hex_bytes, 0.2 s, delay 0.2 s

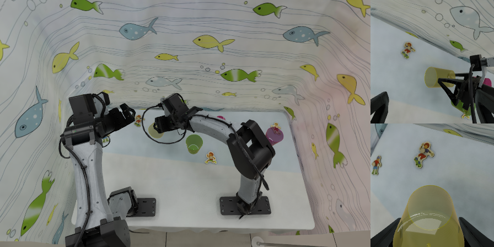R -94 777 435, -56 78 27, 79 40 47, 61. L -221 623 377, 21 71 67, 85 -47 23, 98. Camera 891, 1 87 50, 100 -2 0

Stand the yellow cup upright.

8107CC782A268359EF6CB7807AA8C95CB7D061D000
